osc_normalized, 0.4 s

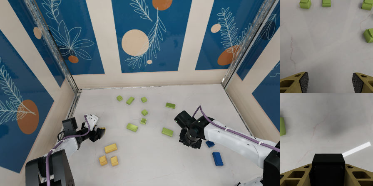R 262 -161 74, 19 -7 -98, -46 -89 -3, 31. L 366 315 81, 68 -47 -56, -57 -82 1, 55. Camera -56 76 814, 68 0 -74, -2 -100 -3

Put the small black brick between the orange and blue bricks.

[-0.113, 0.270, 0.003, -0.005, 0.001, 0.037, 1.00, 0.000, 0.000, 0.000, 0.000, 0.000, 0.000, -0.20]
